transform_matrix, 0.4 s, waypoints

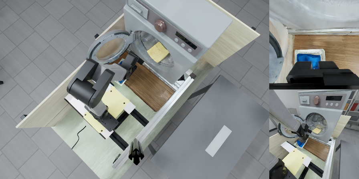R 258 85 41, 35 25 -90, 8 -97 -24, 0. Camera 87 -161 928, 16 14 -98, 67 -74 0
matrix: 0.931 0.085 0.355 0.258 -0.007 -0.968 0.250 0.085 0.365 -0.235 -0.901 0.041; gripper: 0.000

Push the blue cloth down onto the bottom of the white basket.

matrix: 0.939 0.090 0.333 0.247 0.007 -0.970 0.242 0.081 0.345 -0.225 -0.911 0.036
